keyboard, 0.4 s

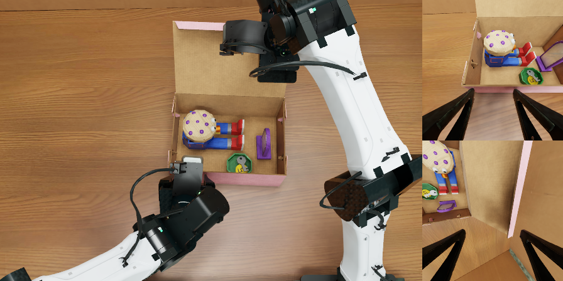R 118 620 419, 1 90 43, 2 -43 90, 88. L -44 814 215, 4 65 76, 100 1 -6, 61. Camera 902, 0 94 35, 100 0 0

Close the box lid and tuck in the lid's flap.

L> x1
